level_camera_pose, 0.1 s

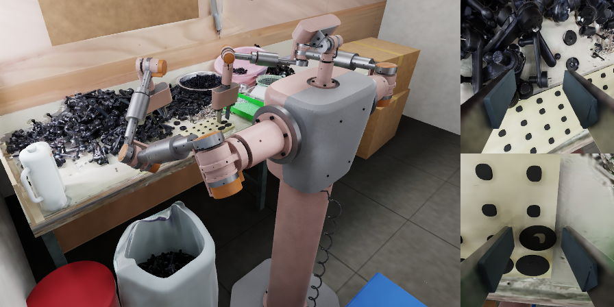R -33 706 1322, -9 99 5, 68 3 73, 46. L -300 637 1207, 4 91 41, 85 -25 46, 47. Camera 740, 0 56 83, 100 0 0
R492676581491599505568503573046 L425659552504591541585475546047

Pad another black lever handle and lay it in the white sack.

L425662553504591541585475547018
